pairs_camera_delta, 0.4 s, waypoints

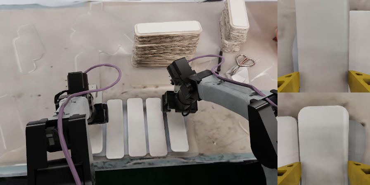R 129 55 897, -14 32 94, 99 5 13, 57. L -155 81 855, 3 20 98, 99 -11 -1, 57. Camera 769, 0 -63 -78

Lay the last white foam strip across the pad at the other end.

R: position x=-1 y=+4 z=+7 rotation rx=+0.3 ry=+0.7 rz=-1.0 grip=-5 | L: position x=+4 y=+22 z=+15 rotation rx=-3.9 ry=+0.7 rz=+0.2 grip=-5
